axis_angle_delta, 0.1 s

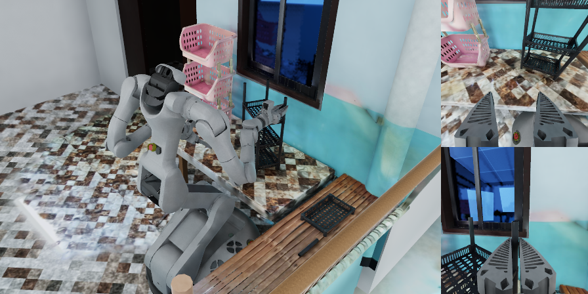R 565 -83 440, 100 9 -4, 9 -100 1, 18. L 256 251 189, 71 0 -70, 0 -100 0, 119. Base. Camera -1031 -1166 1469, 59 58 -56, 70 -71 0

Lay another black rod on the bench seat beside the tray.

right position: 0.0 0.2 0.0; rotation: 0.51 0.77 0.38 0.2; gripper: 0.0
left position: 0.0 0.0 0.0; gripper: 11.9
base: 0.0 0.0 0.0
